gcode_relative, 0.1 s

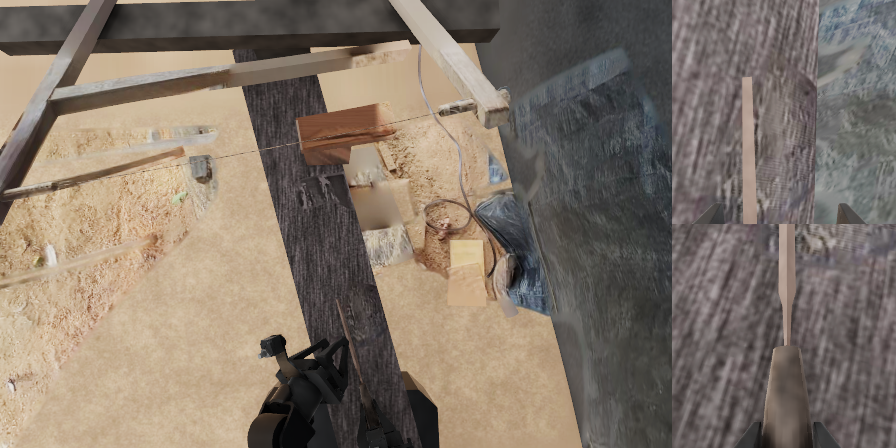R 384 -17 34, 66 18 -73, 26 -96 0, 20. L 507 45 75, 57 -48 -67, 20 -71 67, 44. Camera 664 43 751, 7 -1 -100, -2 -100 1

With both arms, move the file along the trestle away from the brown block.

T1 G91 G1 X-0.4 Y0.0 Z-1.2 A0.0 B0.0 C0.0 S0.0
T2 G91 G1 X-0.5 Y1.2 Z1.7 A0.1 B-0.1 C0.0 S44.8
